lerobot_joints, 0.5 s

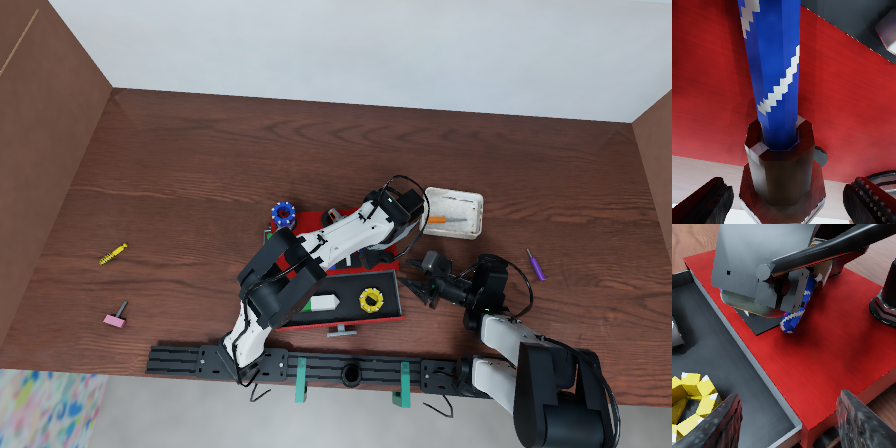R joints -1 74 7 27 -62 -35, 223 -107 98, 40 86 -31, 90 -43 -3, 45. L joints -48 117 89 -65 -29 91, 319 36 95, 33 38 -86, -68 73 6, 47. Camera -15 52 931, 38 1 -92, 7 -100 1
{"right_j1.pos": -1.3, "right_j2.pos": 74.2, "right_j3.pos": 7.1, "right_j4.pos": 27.2, "right_j5.pos": -61.7, "right_j6.pos": -35.0, "right_grip.pos": 45, "left_j1.pos": -48.1, "left_j2.pos": 116.7, "left_j3.pos": 88.8, "left_j4.pos": -64.7, "left_j5.pos": -29.3, "left_j6.pos": 91.5, "left_grip.pos": 48}

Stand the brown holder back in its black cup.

{"right_j1.pos": 2.6, "right_j2.pos": 65.9, "right_j3.pos": 12.7, "right_j4.pos": 1.8, "right_j5.pos": -66.3, "right_j6.pos": -57.2, "right_grip.pos": 45, "left_j1.pos": -48.2, "left_j2.pos": 118.3, "left_j3.pos": 86.3, "left_j4.pos": -60.7, "left_j5.pos": -29.5, "left_j6.pos": 91.4, "left_grip.pos": 49}
